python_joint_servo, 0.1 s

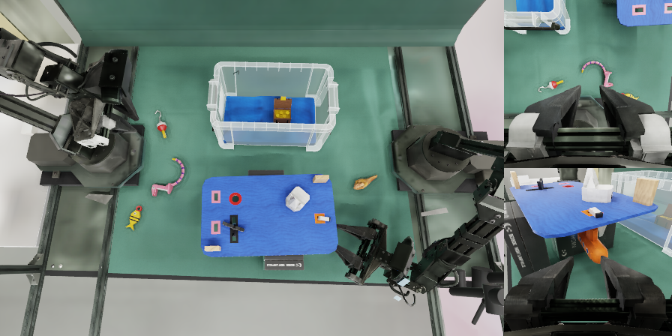R joints 70 29 31 -81 91 152, -223 -162 97, 47 88 -7, 88 -47 -1, 35. L joints -15 -45 27 5 84 -14, -34 275 312, 0 -42 -91, -100 -1 1, 23. Camera -302 24 873, 30 2 -95, 2 -100 -1
right.servo_j([1.230, 0.507, 0.550, -1.422, 1.581, 2.650])
right.gripper.move(0.035)
left.servo_j([-0.257, -0.789, 0.479, 0.096, 1.463, -0.242])
left.gripper.move(0.023)

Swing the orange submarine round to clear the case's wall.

right.servo_j([1.233, 0.509, 0.540, -1.422, 1.584, 2.642])
right.gripper.move(0.034)
